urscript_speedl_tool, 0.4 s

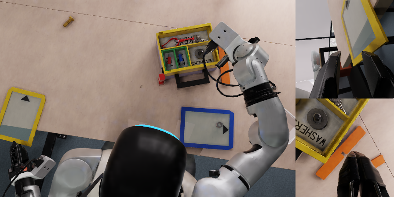R 222 824 291, -11 89 44, 67 -27 70, 0. L -366 882 27, -35 28 89, 15 96 -25, 27. Camera 920, 0 98 18, 100 0 0

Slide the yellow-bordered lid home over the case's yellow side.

speedl(in_tool([0.047, 0.026, 0.029, -0.10, 0.01, 0.07]), a=5) # right
rq_move(255) # right
speedl(in_tool([0.000, 0.032, -0.001, 0.31, 0.02, 0.05]), a=5) # left
rq_move(173) # left
